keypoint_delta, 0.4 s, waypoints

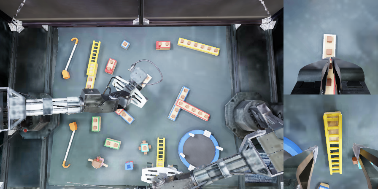R 70 797 -209, 2 100 2, -99 2 10, 59. L -18 782 127, 38 83 41, 78 -4 -63, 0. Camera 853, -1 99 11, 100 1 0

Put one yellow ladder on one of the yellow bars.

R500498492501501501491499495 L500500500
